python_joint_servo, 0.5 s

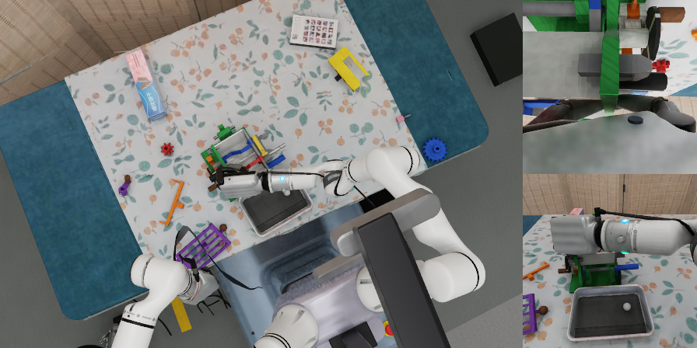R joints 77 -100 1 -69 -84 50 -70, 436 96 126, 76 8 -65, -11 99 0, 8, tips -11 80 127, -9 114 133, -17 87 82, -34 86 77, -53 91 74. L joints -43 -36 -63 -108 -131 88 -46, 237 310 259, 62 34 -70, -69 -19 -70, 25, tips -5 70 134, -4 120 141, 7 85 85, 25 87 81, 44 93 78. Camera 255 77 1385, 10 -5 -99, -44 -90 0
right.servo_j([1.352, -1.753, 0.011, -1.199, -1.459, 0.876, -1.214])
right.gripper.move(0.008)
right.move_thumb(-0.011, 0.080, 0.127)
right.move_index(-0.009, 0.114, 0.133)
right.move_middle(-0.017, 0.087, 0.082)
right.move_ring(-0.034, 0.086, 0.077)
right.move_little(-0.053, 0.091, 0.074)
left.servo_j([-0.754, -0.635, -1.095, -1.880, -2.280, 1.530, -0.804])
left.gripper.move(0.025)
left.move_thumb(-0.005, 0.070, 0.134)
left.move_index(-0.004, 0.120, 0.141)
left.move_middle(0.007, 0.085, 0.085)
left.move_ring(0.025, 0.087, 0.081)
left.move_little(0.044, 0.093, 0.078)

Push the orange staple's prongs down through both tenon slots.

right.servo_j([1.348, -1.730, 0.020, -1.256, -1.434, 0.870, -1.262])
right.gripper.move(0.025)
right.move_thumb(-0.011, 0.076, 0.128)
right.move_index(-0.009, 0.118, 0.135)
left.servo_j([-0.740, -0.652, -1.084, -1.868, -2.262, 1.484, -0.838])
left.gripper.move(0.031)
left.move_thumb(-0.005, 0.071, 0.134)
left.move_index(-0.004, 0.119, 0.141)
